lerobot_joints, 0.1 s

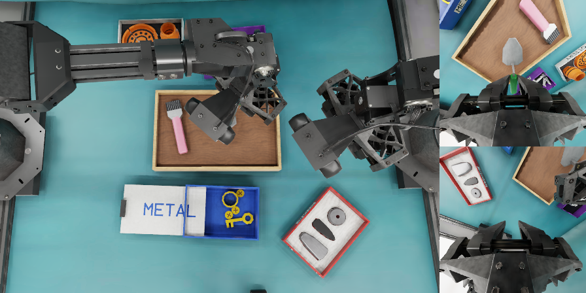R joints -1 -16 37 0 69 -29, -1 -215 151, -1 0 -100, 87 49 -1, 32. L joints 8 41 -30 4 83 139, 87 -45 84, 6 8 -100, 66 74 10, 18. Camera -128 -3 673, 20 0 -98, -2 -100 0
{"right_j1.pos": -0.7, "right_j2.pos": -16.3, "right_j3.pos": 37.3, "right_j4.pos": 0.4, "right_j5.pos": 69.0, "right_j6.pos": -29.2, "right_grip.pos": 50, "left_j1.pos": 7.6, "left_j2.pos": 40.6, "left_j3.pos": -29.5, "left_j4.pos": 4.0, "left_j5.pos": 83.2, "left_j6.pos": 138.8, "left_grip.pos": 29}

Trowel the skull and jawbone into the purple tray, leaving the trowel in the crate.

{"right_j1.pos": -0.7, "right_j2.pos": -16.3, "right_j3.pos": 37.3, "right_j4.pos": 0.4, "right_j5.pos": 69.0, "right_j6.pos": -29.2, "right_grip.pos": 50, "left_j1.pos": 6.2, "left_j2.pos": 41.7, "left_j3.pos": -30.0, "left_j4.pos": 1.8, "left_j5.pos": 83.9, "left_j6.pos": 141.0, "left_grip.pos": 0}
